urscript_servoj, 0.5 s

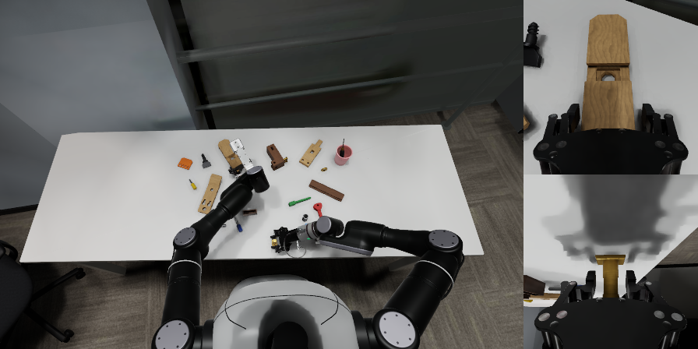R joints 70 48 -108 -105 -133 -13 -23, 307 -6 27, -2 71 -70, -100 -2 1, 32. L joints -61 6 78 -50 -103 5 70, 645 126 33, 62 34 -71, 47 -88 -1, 65. Camera 59 29 1159, 43 0 -90, -5 -100 -2
servoj([1.2287, 0.8356, -1.8778, -1.8409, -2.3162, -0.2273, -0.3959]) # right
rq_move(133) # right
servoj([-1.0589, 0.1088, 1.3610, -0.8745, -1.7941, 0.0879, 1.2186]) # left
rq_move(4) # left

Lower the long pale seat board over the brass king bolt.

rq_move(131) # right
servoj([-1.0532, 0.0756, 1.3695, -0.7819, -1.7857, 0.0884, 1.1575]) # left
rq_move(1) # left
